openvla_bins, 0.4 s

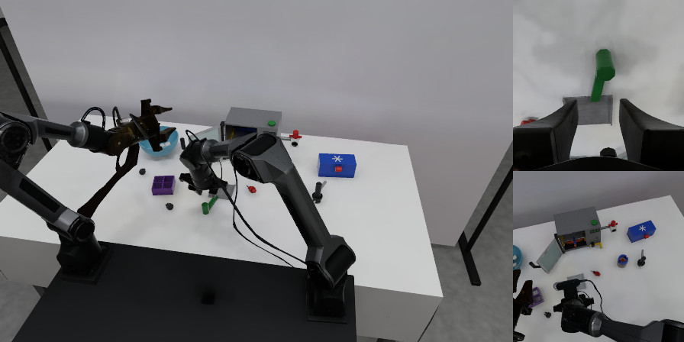R -152 65 1162, 5 50 87, -97 -17 15, 38. L -254 -149 1081, 47 -36 80, 14 93 34, 52. Camera 888, 0 -76 -65

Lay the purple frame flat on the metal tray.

156 105 138 132 141 144 100 122 143 143 120 111 163 148
